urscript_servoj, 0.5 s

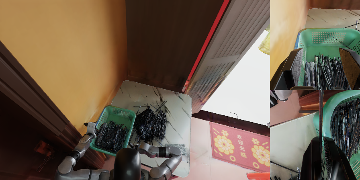R joints -62 -55 68 -45 -11 23 51, 177 14 129, 7 57 -82, 43 72 54, 5. L joints -21 118 -40 -24 -106 -15 -3, 331 234 248, 90 -25 -35, -26 -96 1, 49. Camera -56 -18 1102, 64 0 -77, 2 -100 1
servoj([-1.0755, -0.9611, 1.1904, -0.7849, -0.1984, 0.3962, 0.8833]) # right
rq_move(239) # right
servoj([-0.3588, 2.0653, -0.6927, -0.4272, -1.8474, -0.2606, -0.0444]) # left
rq_move(102) # left

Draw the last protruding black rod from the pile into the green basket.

servoj([-1.1789, -0.8149, 1.1452, -0.6603, -0.1308, 0.4770, 0.9574]) # right
rq_move(255) # right
rq_move(100) # left
